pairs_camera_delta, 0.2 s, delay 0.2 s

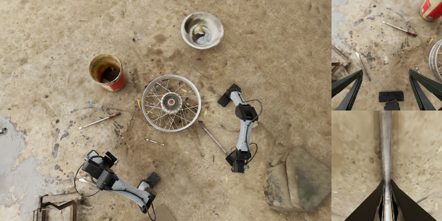R 453 334 1412, 7 32 94, -79 60 -15, 14. L -350 278 1119, -35 -12 93, 69 -70 17, 98. Camera 1465, 0 -25 -97

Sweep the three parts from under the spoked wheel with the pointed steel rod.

R: position x=-3 y=+11 z=-2 rotation rx=+0.2 ry=-1.4 rz=+0.8 grip=-6
